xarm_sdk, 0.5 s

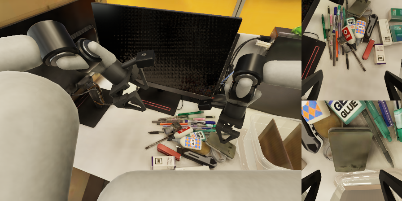R 344 -207 81, -20 -2 -98, 82 -55 -16, 80. L 376 80 228, -4 -64 -77, -100 6 0, 89. Base. Camera 61 60 538, 69 0 -72, 0 -100 0
right.set_servo_cartesian([343.8, -206.6, 80.5, -170.8, 7.5, 57.3])
right.set_gripper_position(756)
left.set_servo_cartesian([376.4, 80.0, 227.9, 179.7, -39.9, -93.3])
left.set_gripper_position(844)
base.move(0.0, 0.0, 0.0)

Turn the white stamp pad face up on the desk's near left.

right.set_servo_cartesian([346.6, -208.2, 73.9, -171.0, 7.0, 56.9])
right.set_gripper_position(753)
left.set_servo_cartesian([376.5, 79.8, 228.2, 179.7, -40.0, -93.2])
base.move(-0.1, 0.0, 0.0)
